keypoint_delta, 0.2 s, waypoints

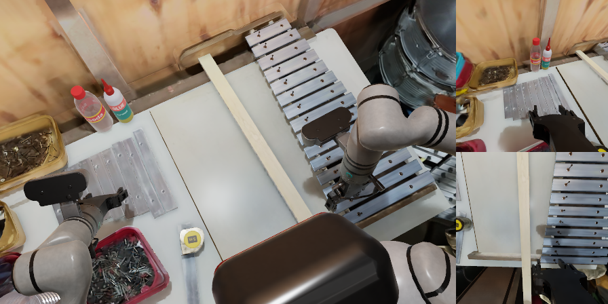R 253 784 130, 12 97 -22, 87 0 50, 54. L -270 787 138, -10 88 46, 98 1 20, 64. Camera 907, 0 96 29, 100 0 0

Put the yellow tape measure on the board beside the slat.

R524482535496500500504500504 L558506478504508484504508484
